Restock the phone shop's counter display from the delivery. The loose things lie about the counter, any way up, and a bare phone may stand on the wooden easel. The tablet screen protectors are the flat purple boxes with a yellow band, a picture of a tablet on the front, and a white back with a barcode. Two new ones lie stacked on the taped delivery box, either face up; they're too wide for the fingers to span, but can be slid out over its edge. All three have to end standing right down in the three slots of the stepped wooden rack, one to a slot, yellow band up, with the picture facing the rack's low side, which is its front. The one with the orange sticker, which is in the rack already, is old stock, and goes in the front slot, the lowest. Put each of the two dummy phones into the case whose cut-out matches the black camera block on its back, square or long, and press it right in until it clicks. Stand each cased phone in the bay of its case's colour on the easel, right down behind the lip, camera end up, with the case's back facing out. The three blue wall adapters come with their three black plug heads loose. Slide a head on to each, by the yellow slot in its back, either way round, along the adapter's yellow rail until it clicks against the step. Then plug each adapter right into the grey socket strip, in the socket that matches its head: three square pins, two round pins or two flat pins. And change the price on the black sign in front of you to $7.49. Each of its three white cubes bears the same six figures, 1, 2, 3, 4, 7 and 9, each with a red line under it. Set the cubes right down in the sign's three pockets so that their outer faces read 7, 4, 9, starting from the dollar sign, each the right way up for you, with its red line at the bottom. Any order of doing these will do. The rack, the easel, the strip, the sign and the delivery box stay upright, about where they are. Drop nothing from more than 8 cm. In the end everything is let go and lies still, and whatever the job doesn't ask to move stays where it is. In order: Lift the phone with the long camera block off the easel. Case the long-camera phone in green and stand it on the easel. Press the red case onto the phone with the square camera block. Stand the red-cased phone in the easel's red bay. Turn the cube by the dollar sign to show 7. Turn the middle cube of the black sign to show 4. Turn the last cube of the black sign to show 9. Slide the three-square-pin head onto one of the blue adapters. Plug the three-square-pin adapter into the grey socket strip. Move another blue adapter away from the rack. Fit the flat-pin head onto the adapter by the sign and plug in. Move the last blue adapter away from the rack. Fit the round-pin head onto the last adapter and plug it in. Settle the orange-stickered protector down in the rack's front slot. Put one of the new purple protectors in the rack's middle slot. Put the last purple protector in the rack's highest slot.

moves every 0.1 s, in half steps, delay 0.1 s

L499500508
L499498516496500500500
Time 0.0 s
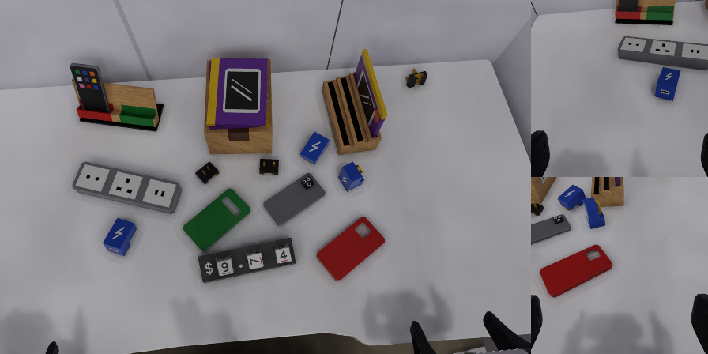C568 R566657259489553584599503511100 L414655249491552585599508506100

L497500546488502499480
L497500574482504499480
L497498598480504499491
L496496612480506499500
L496496622482506499500
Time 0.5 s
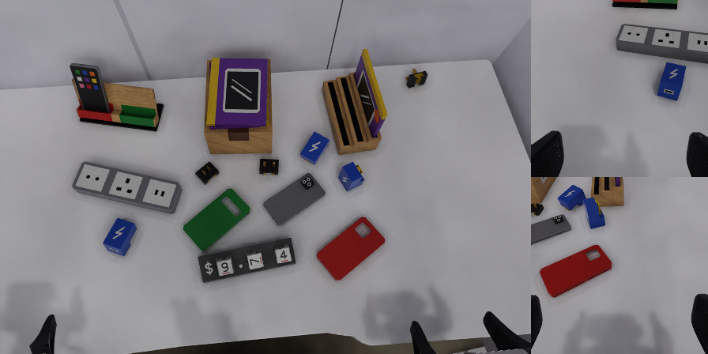C568 R566657259489553584599503511100 L413657260492563577600508504081

L498498626484506497500
L497502634484506495500
L497506640486508495500
L496510648488508495500
L494514654490508495500
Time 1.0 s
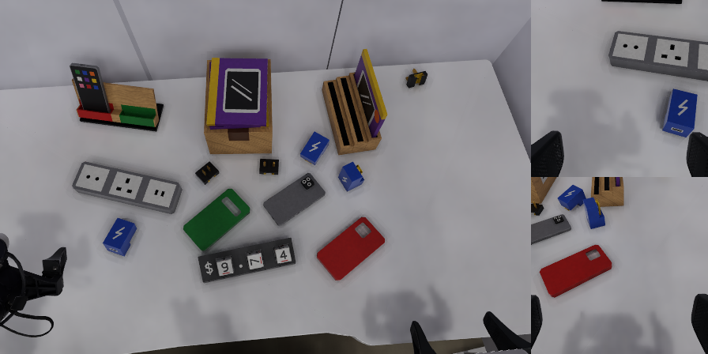C568 R566657259489553584599503511100 L412660286496575566600507498081

L493518658492506495500
L493524658492508495500
L495522658496508496500
L495524656496508496500
L495526656500506494500
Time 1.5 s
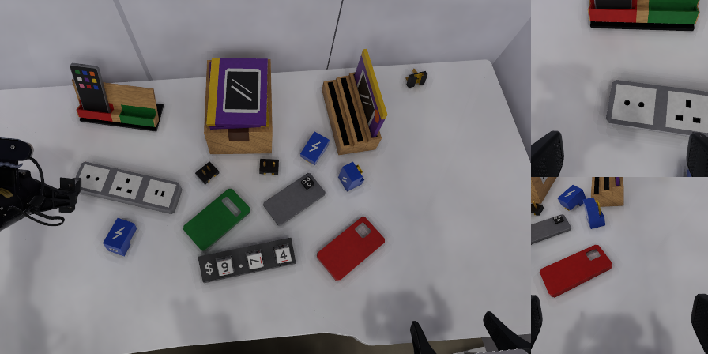C568 R566657259489553584599503511100 L410666318502581558600504491081

L496526654502506494500
L496530650504508494500
L498530648504508494500
L502534624506506496500
L507534603506506496500
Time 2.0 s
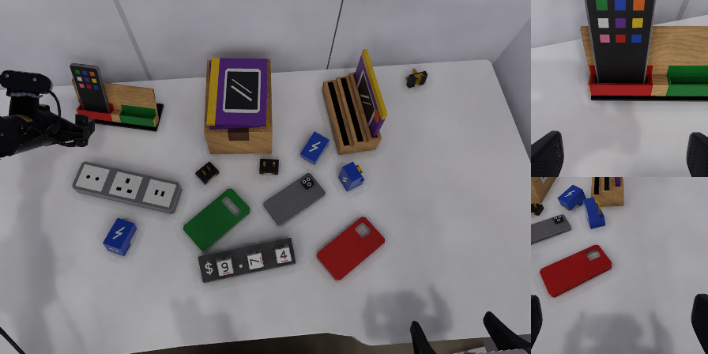C568 R566657259489553584599503511100 L408674350506580559599502487081

L510526563504504496500
L512514537
L513502517
L511494511
L511492509
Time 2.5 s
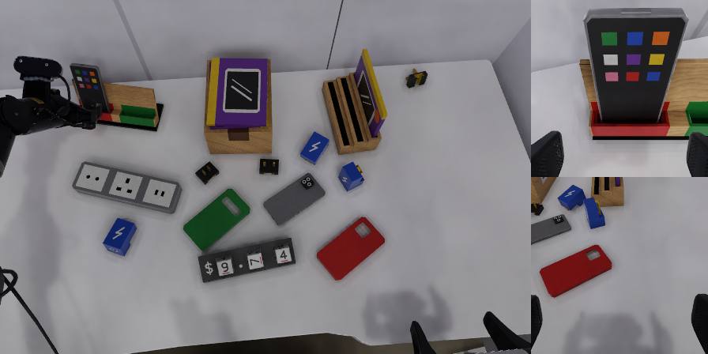C568 R566657259489553584599503511100 L407680360508580560599501486081

L512494507
L512496507
L512496505
L510496505
L508496503
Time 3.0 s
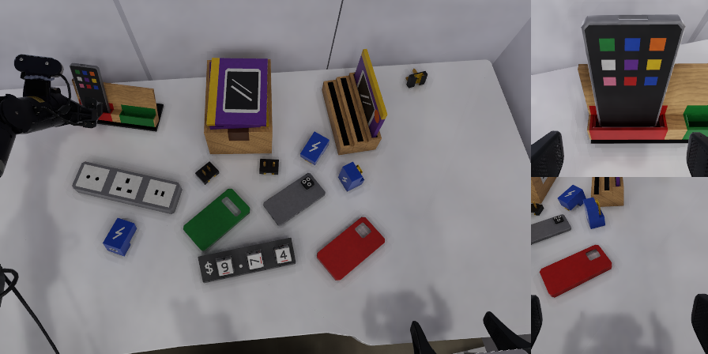C568 R566657259489553584599503511100 L408680361508579560599501485081

L504498502
hold
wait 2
L501510512500498500500
L504518524502496502500
L505518522
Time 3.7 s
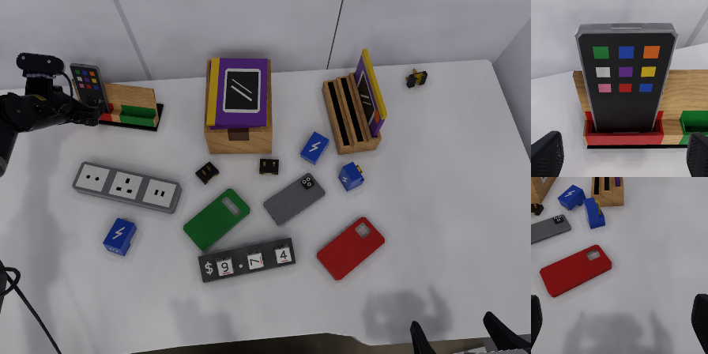C568 R566657259489553584599503511100 L409680362509579561599500485081

L501520520
L497516520
L495514520
L497514518
L497508514
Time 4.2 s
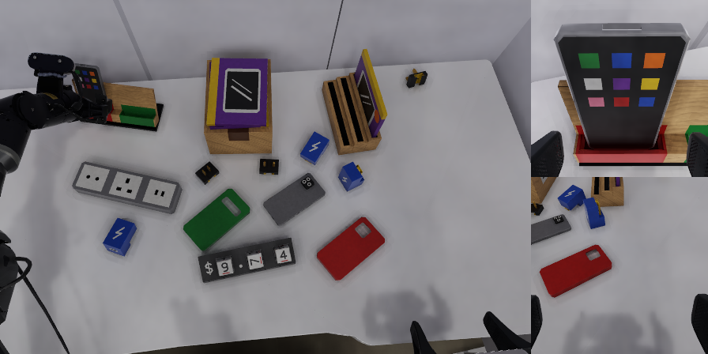C568 R566657259489553584599503511100 L410685366508579561599500486081

L497508514
L495508514
L495510516
L495508514
L495502508
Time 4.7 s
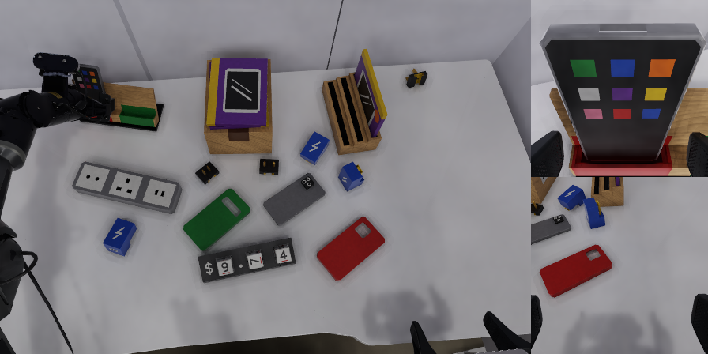C568 R566657259489553584599503511100 L410687368508579561599500486081

L496498506
L496496504
L496496504
L496496504502498502466
L496496504502498500466
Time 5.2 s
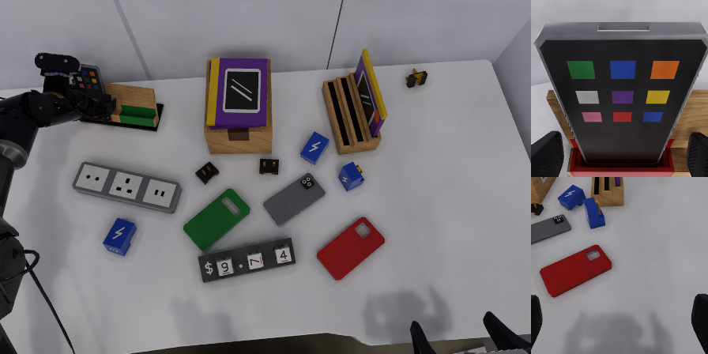C568 R566657259489553584599503511100 L410688368508579561599501486074

L498496502502498500480
L498498502502498500489
L500498502502498500489
L500498502502500500489
hold
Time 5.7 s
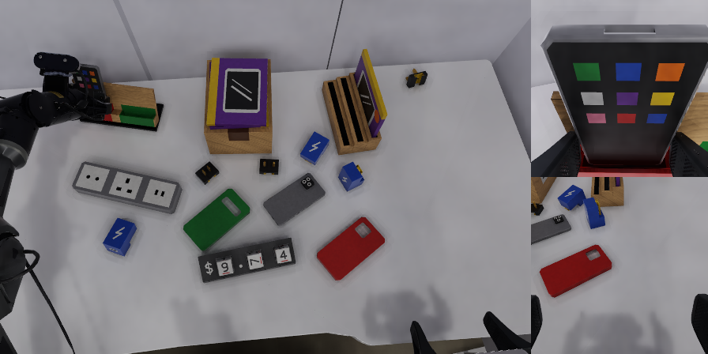C568 R566657259489553584599503511100 L410688368507579561599501487058

hold
hold
hold
R496498504498500504500 L500498500498500500490
R489496509495500508500 L500498498
R470492528482502523480 L502488502
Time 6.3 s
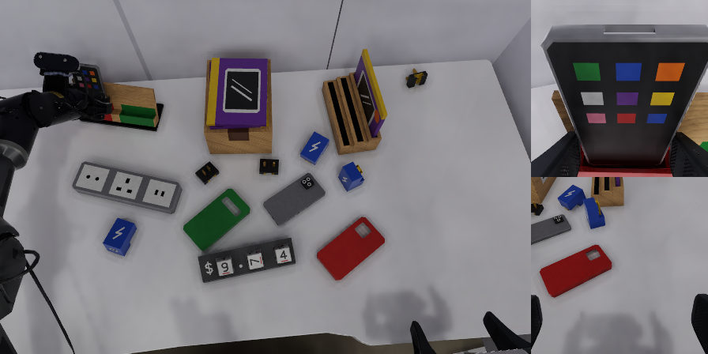C568 R566657259489553584599503511100 L410688369507579561599501487058

R453486547469504538480 L502476506
R434480564460506551490 L503466510
R423476571456508559500 L505460512
R417476579454512563500 L505456512
R412474582452514565500 L505454510
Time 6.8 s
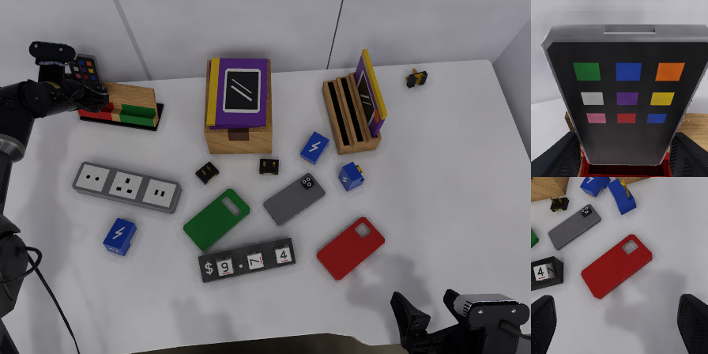C568 R555656269474568568594533503081 L410682371507578562599502487058

R408476584452516563500 L501454490
R406476586452514563500 L496456472
R406478586450516561500 L517456453500506504490
R406478586450516561500 L536448444505510508490
R406478586448518559500 L574442447519520517490
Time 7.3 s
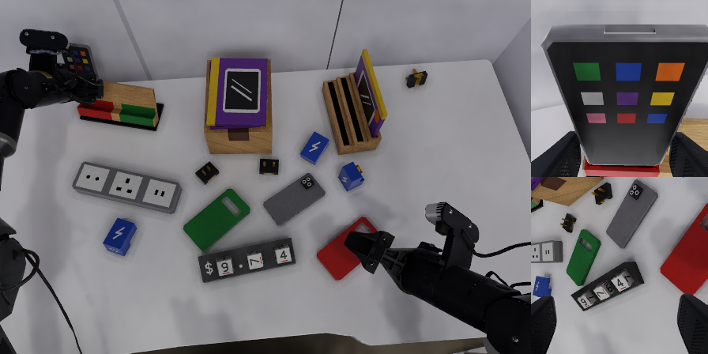C568 R536653285449573545572565475081 L411674369507578562599502486058

R404478584448518557500 L603438455528528526490
R407478578450516555500 L623440456534536530490
R413482572452514551500 L627442454538538531490
R437484550465510538500 L623454452540540529490
R458488529476506524500 L620462452540542529490
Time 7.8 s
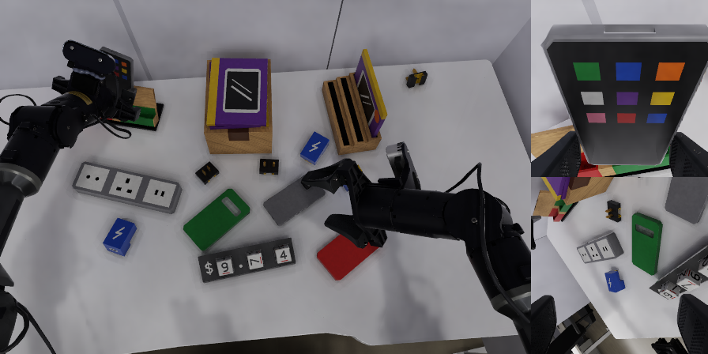C568 R519651303428563529540572443081 L434663360511565575592523467058

R477492510489502513500 L622458452547544523490
R486494503493500508500 L626450450551546519490
R492496499 L624462440547548517490
R494496500 L621478432539548517490
R494496500 L620486422537550513490
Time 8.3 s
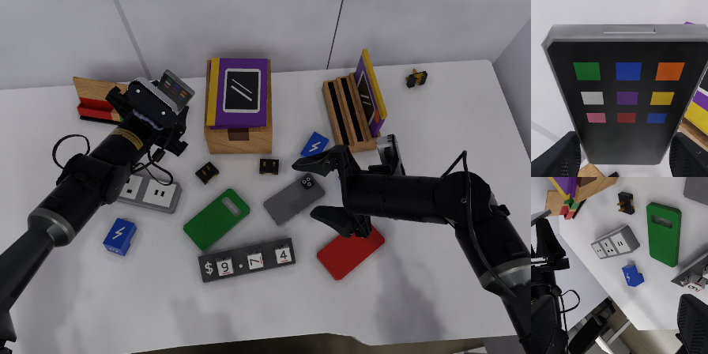C568 R515650305425560527533571437081 L461657349530541586573548451058

R494496498 L620484416538550507490
R496498498 L618486412538552503490
L616490412538552499490
L610498409534552496490
L609506405532554494490
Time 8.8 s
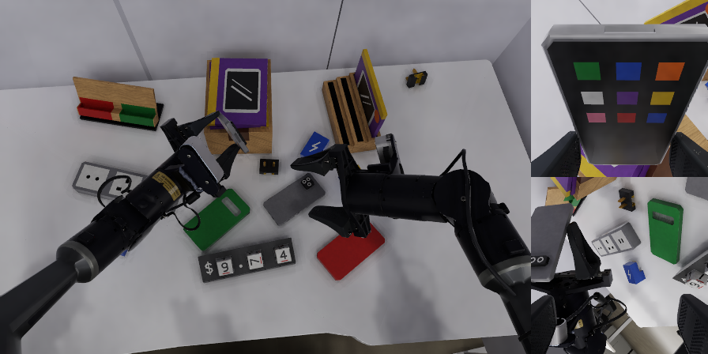C568 R515650305424559526533570437081 L486655332561520577551565443058

L600522409526552494490
L594534412522550493490
L564530436514538495490
L541524457508524497490
L517518479502512500490
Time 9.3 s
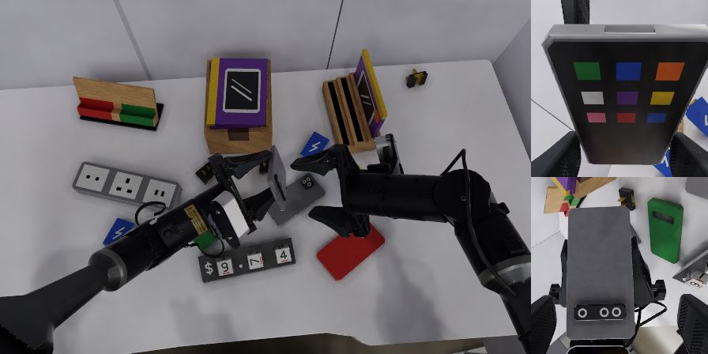C568 R514650305424559526533570437081 L505657316584502554536573441058

L507514492
L502514498
L500516500
L500514502
L500514502
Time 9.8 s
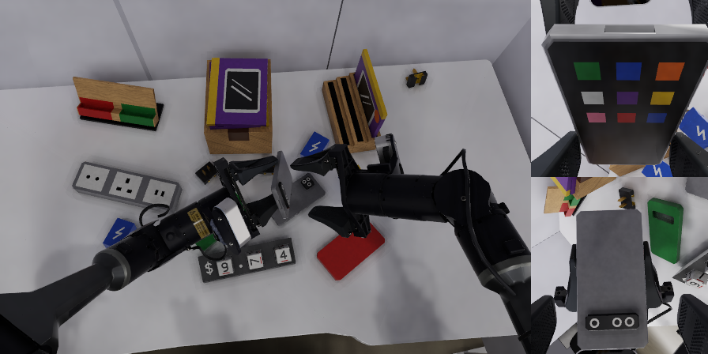C568 R514650305424559526533570437081 L506658314586500551534573441058

L500514502
L500510502
L498508502
L498506502
hold
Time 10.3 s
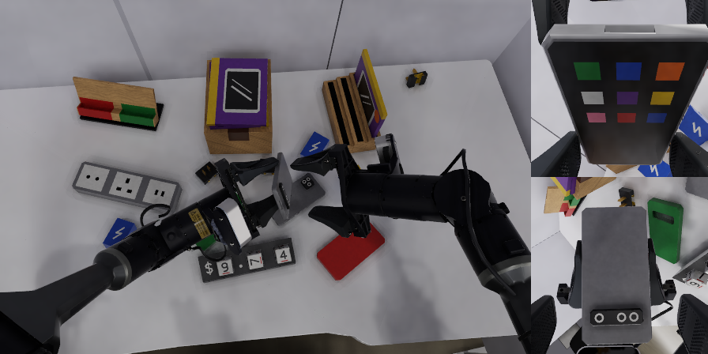C568 R514650305424559526533570437081 L507659314586502551534573441058

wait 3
R486508503502500500500
R476512504
R474516504504500500500
R480516507
R483518507
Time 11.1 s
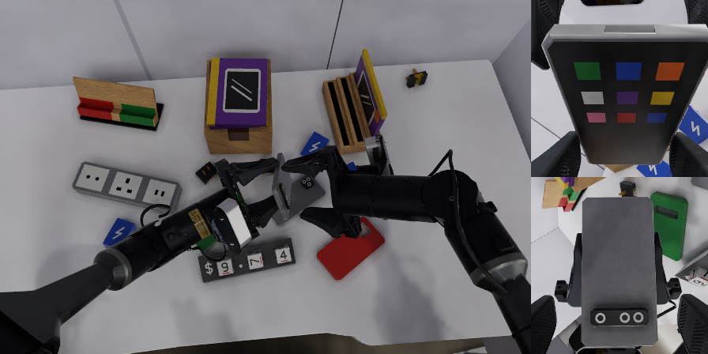C568 R511650305423558525533571437081 L506659314586502551533573440058

R485518509
R487518509
R489518509
R489516507
R494514506
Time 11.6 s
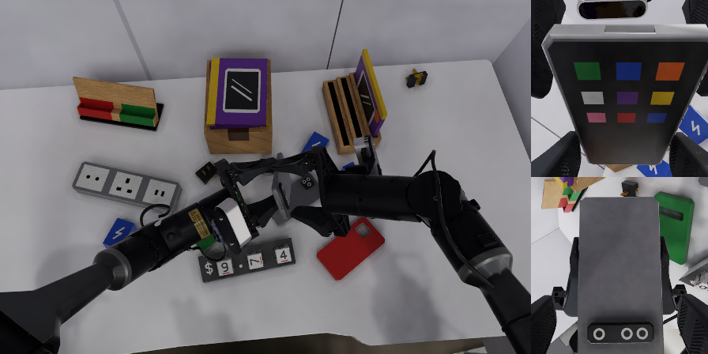C568 R507653306423558526533571438081 L506659314586502551533573440058

R498510504
R502508502
R502508502
R502508502502500500465
R502508502502500500465
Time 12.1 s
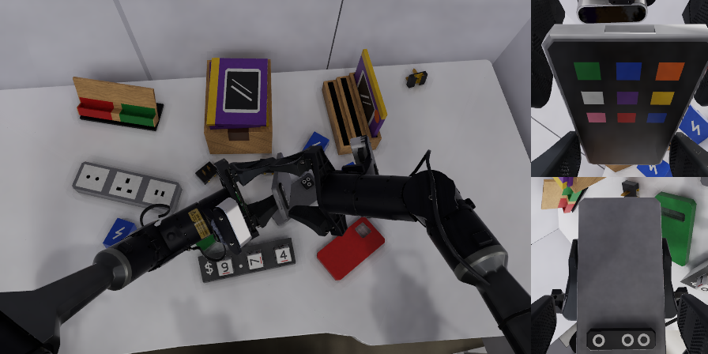C568 R507653306423558526533571438074 L506659314586502551533573440058

R502506502502502500480
R502502502502502498489
R502500502502502498489
R502500502502502500489 L502496498
L502496498
L502496498
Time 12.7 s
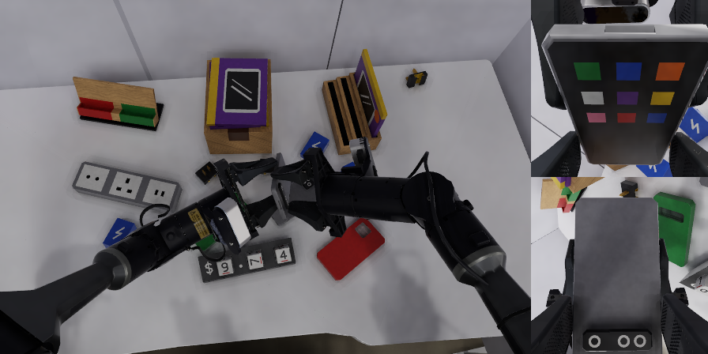C568 R506654306423558526533571438058 L506660314586503551533573440058

L502496498
L502496498
L502496498
L502496498
L502496498
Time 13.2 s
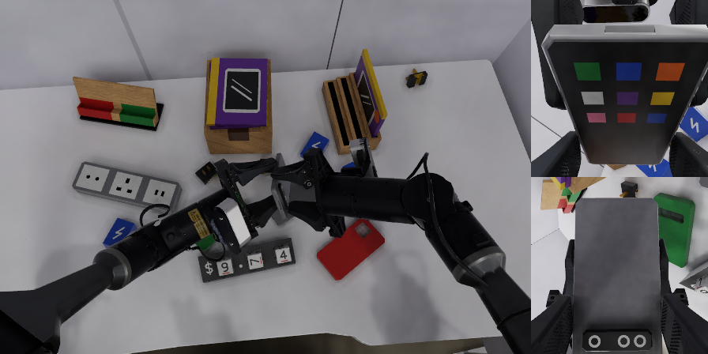C568 R506655306423558526532572438058 L506660314586503551533573440058

L502496498
L502496500
L502496500
L502496498
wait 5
L502498500500500498523
L502498500500500498523
R502498500 L490496497502500498515
R502496498 L474498500
R502496496 L443502488496492502500
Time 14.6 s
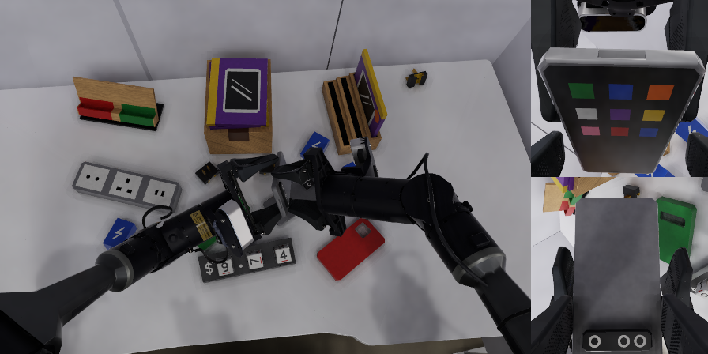C568 R507654307423558528532572439058 L507659313587501550534572440079

R500496496 L417506476492488503500
R490500493500492498490 L390512473474474504500
R481506489504486494490 L375514478458462503500
R450518473517464485490 L363518481446448502500
R425532459530444476490 L357522484440440500500
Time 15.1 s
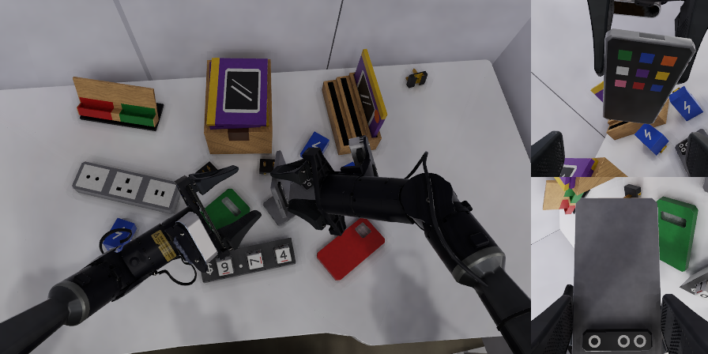C568 R505655306423558526536573442058 L490657307579509561543563436080

R407542448540428471490 L353526482438438496500
R404548443546422469490 L351530478438436494500
R406550442552420471490 L350532472440436492500
R408552442554418472490 L350532468443438490500
R414552444558418476490 L380530472454450493500
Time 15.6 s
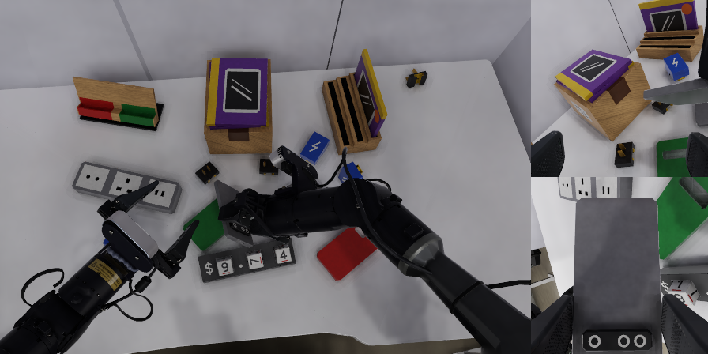C568 R486663295427568506568573492058 L462657301549533581573535441080

R415554446558416478490 L407526478466462496500
R421556449559416480490 L417526476470466496500
R423556449559416480490 L416524470468464494500
R429558451561416484490 L397524459461452489500
R433556455561416486490 L379526450455442487500
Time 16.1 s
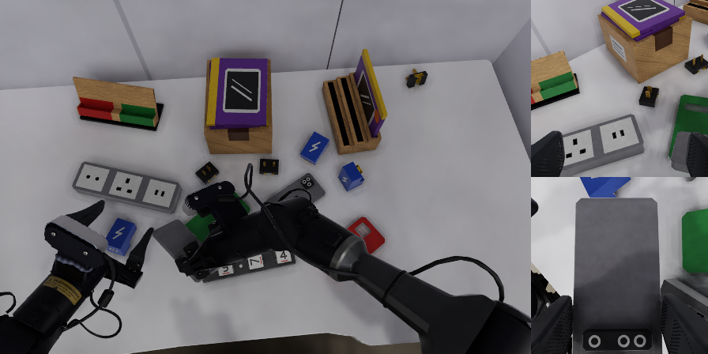C568 R469674283438578494560552560058 L444658295529549582590517459080

R436558462563416488490 L373522445455438487500
R438558468563418488490 L378520444457440489500
R445560476561422490490 L409516454466456492500
R451560485557426490490 L440514466476472496500
R466560494541446493490 L469510482486486499500
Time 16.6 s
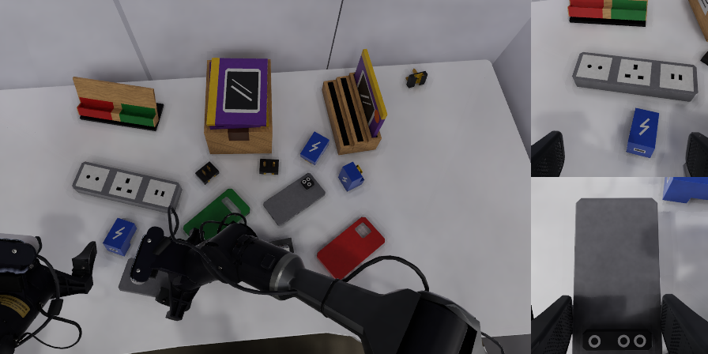C568 R456686276447585495513514598058 L422660286504568574600500495080

R478558499526466496490 L483508491494494504500
R490542501514484497490 L488504495496498504500
R494528502506494498490 L488504495
R500518498 L488506495496500506500
R502514496 L490506497496500506500
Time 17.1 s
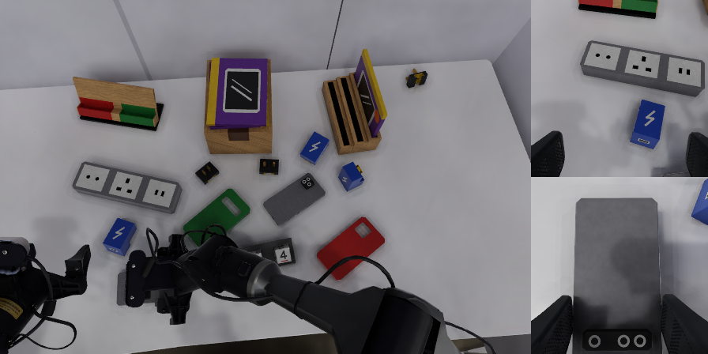C568 R452694275449586498493499600058 L421661284502570572600499498080

R502512496 L492504497
R502510496 L494502500
R502510496 L496502500
R502508496
R500504498
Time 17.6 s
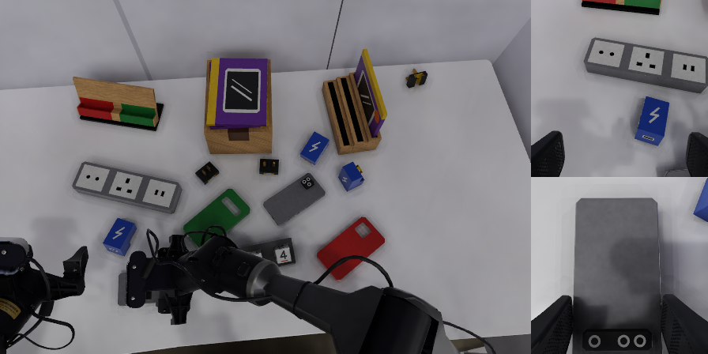C568 R452695275450586498492498600058 L420661284501571571600500498080

R500502498
hold
hold
hold
R502506500500500498490
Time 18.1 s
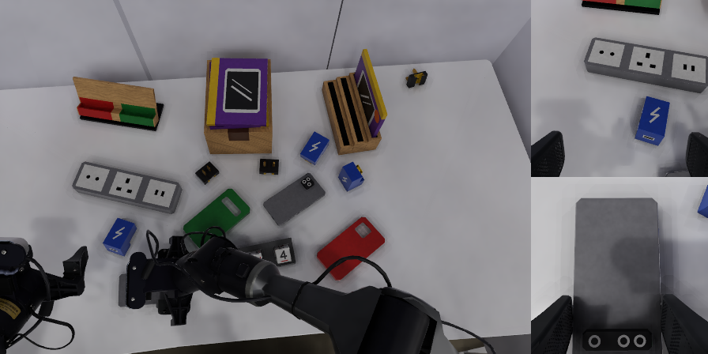C568 R452696275450587497493499600058 L420661284501571571600500498080

R504512500498500496490
R504512500
R504514500498500496490
R504514500500500496490
R504512500
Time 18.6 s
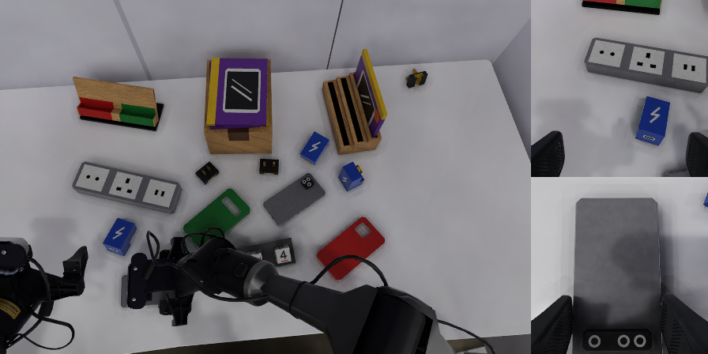C568 R453698275452588497493500600058 L420661284501571571600500498080

R502512502
R500514502
R500510502
R500510502
R502510502
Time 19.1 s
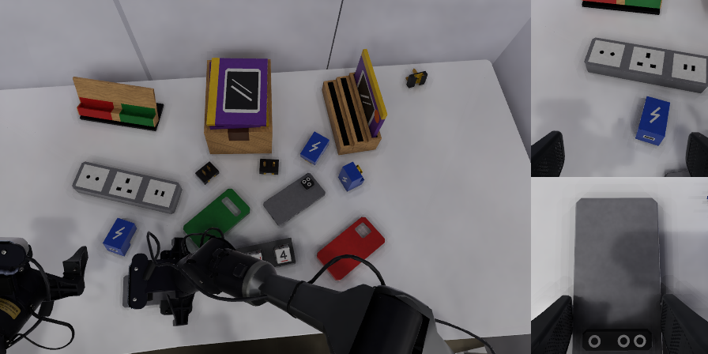C568 R453699275453588497493499600058 L420661284501571571600500498080

R502510502
R502510500
R502510500
R502508500
R504508500
R504508498
R500500500500500500490
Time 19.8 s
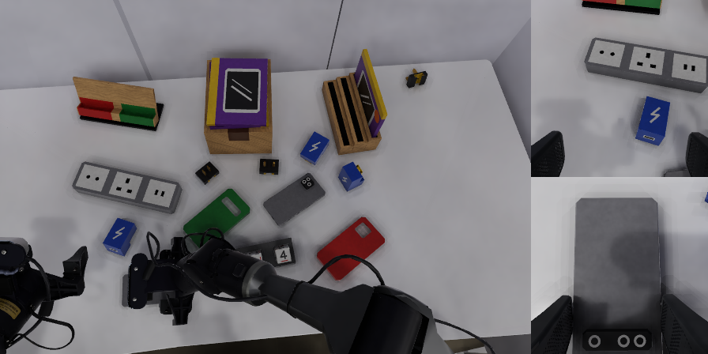C568 R453699275452588498493498600058 L420661284501571571600500498080

hold
hold
hold
R500500500500500500523
R500500500500500500523 L500502502
R506490502500500500515 L510506505498504500500
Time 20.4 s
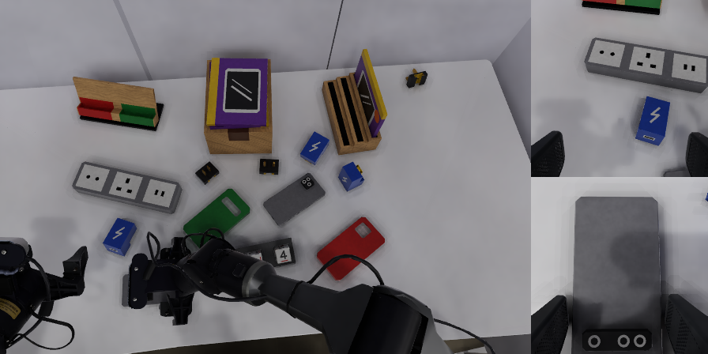C568 R453700275452588498493498600071 L420661284501571571600500498080

R514480503 L518508507496508502500
R538454503498504498500 L549518519484522503507
R560428502498506498500 L578530531474536506507
R591410512498518500500 L601542541467546510500
R613406522500530502500 L615550542463550512500
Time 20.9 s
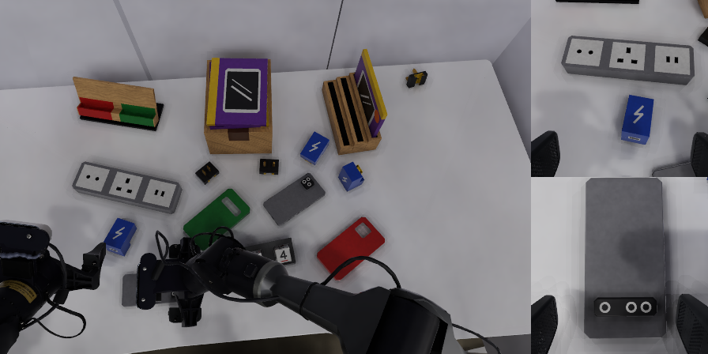C568 R460695275455589497494501600079 L427663288507577564599503485086

R630414527500540502500 L624552540463552512500
R640424530500546502500 L626556539465552512500
R644432532502550504500 L626554537469550512500
R644436532504554506500 L628554535471550514500
R644440534505556508500 L626556533473548514500
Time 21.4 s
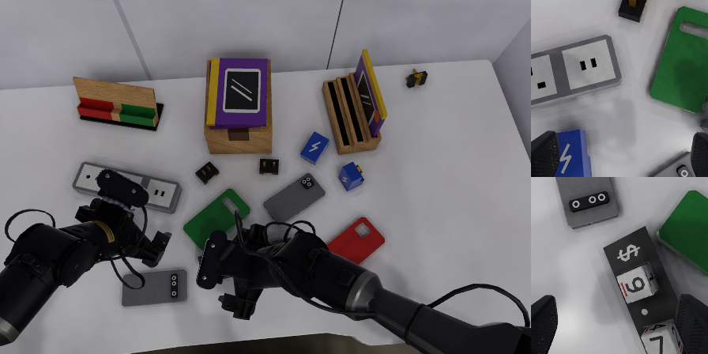C568 R488681279456589509523501597079 L451674298517591538587504450086

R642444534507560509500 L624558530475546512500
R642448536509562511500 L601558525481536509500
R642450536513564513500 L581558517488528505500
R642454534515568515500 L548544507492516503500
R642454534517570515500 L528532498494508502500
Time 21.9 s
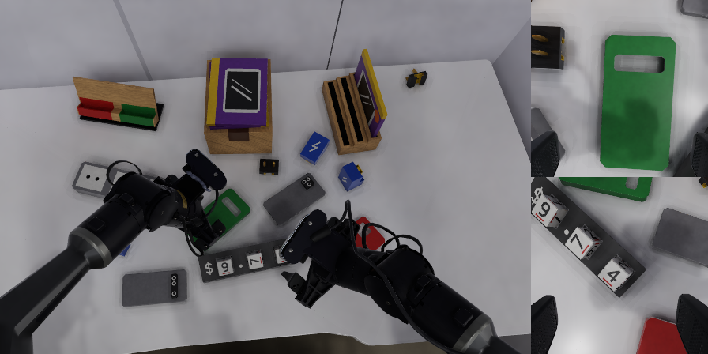C568 R518672286460586532562499579079 L471685306518596521570503429086

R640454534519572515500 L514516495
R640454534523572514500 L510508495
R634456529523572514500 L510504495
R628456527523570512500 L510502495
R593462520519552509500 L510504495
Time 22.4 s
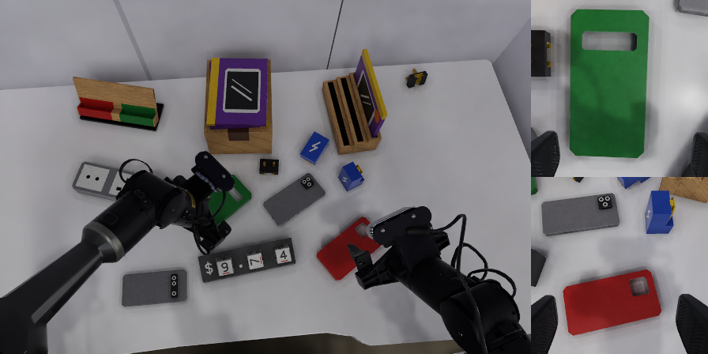C568 R547666292477578558593499538079 L473688306517597519569502428086

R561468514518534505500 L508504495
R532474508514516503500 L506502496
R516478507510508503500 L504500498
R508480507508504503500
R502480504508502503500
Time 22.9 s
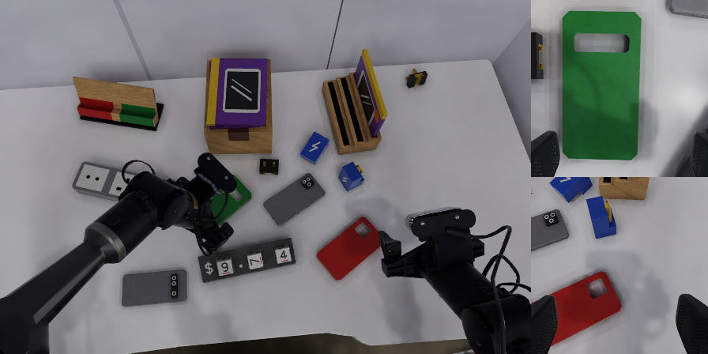C568 R557664293488575565598499519079 L474688305518597519569501427086

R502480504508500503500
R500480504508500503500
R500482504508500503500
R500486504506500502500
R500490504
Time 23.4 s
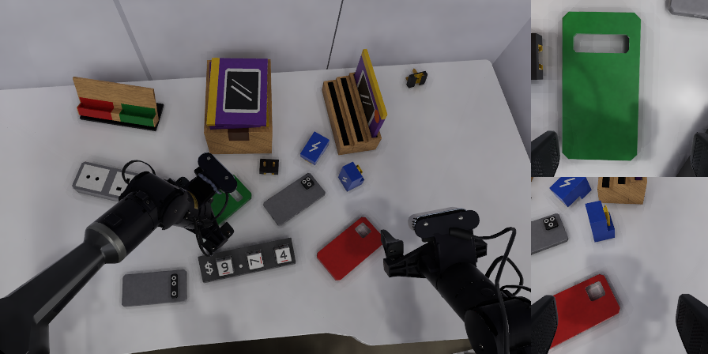C568 R558663294487573567598500519079 L474688305518597519568501427086

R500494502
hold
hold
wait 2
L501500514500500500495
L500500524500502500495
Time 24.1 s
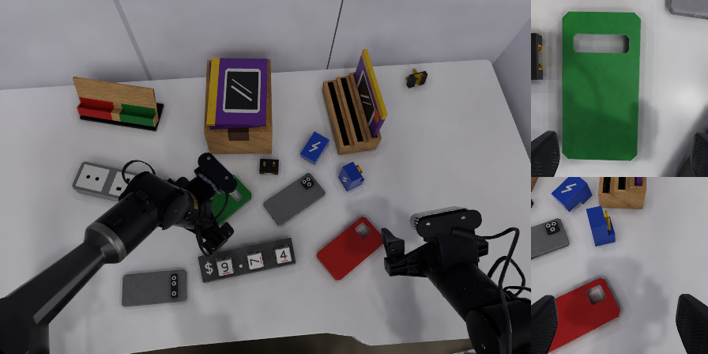C568 R558662294487572568598500519079 L474688306518597519568501427085

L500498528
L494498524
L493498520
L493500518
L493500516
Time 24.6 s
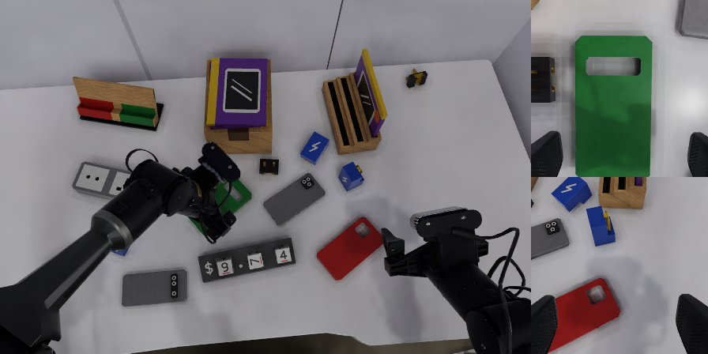C568 R558662294487572568598500519079 L476688311519596520568502426082

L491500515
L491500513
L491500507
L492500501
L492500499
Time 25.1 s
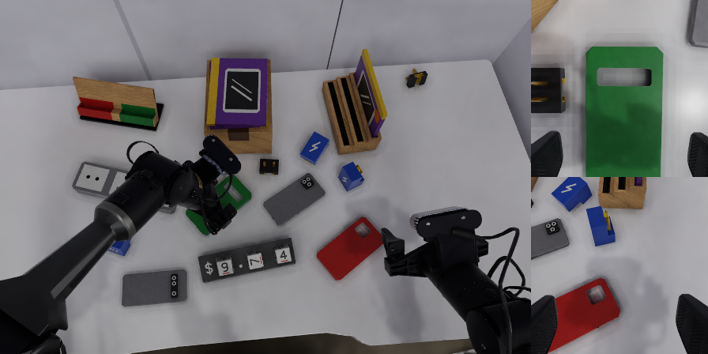C568 R558662294487572568598500519079 L476688314519596520568502426082

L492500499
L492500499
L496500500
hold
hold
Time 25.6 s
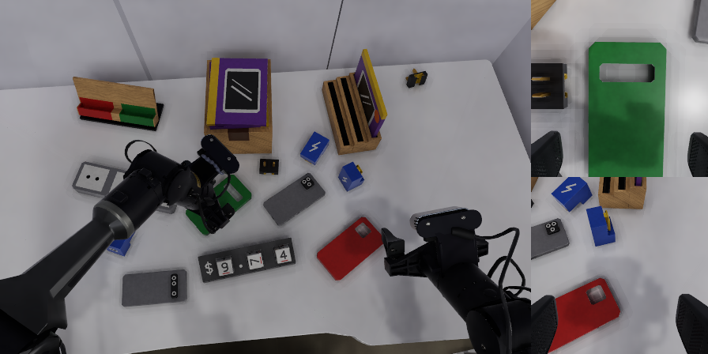C568 R558662294487572568598500519079 L475688314518597519568501427082

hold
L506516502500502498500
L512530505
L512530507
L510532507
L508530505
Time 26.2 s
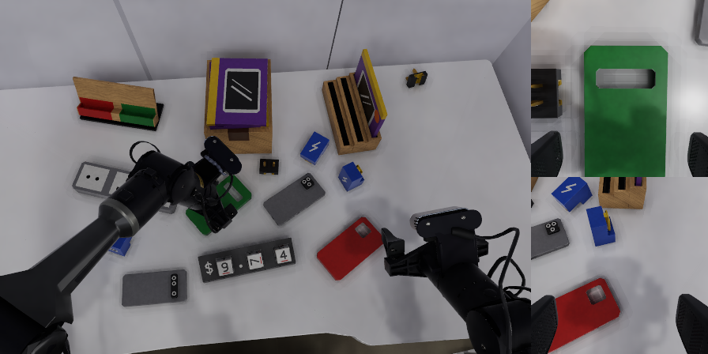C568 R558662294487572568598500519079 L476691314519597518567500426082

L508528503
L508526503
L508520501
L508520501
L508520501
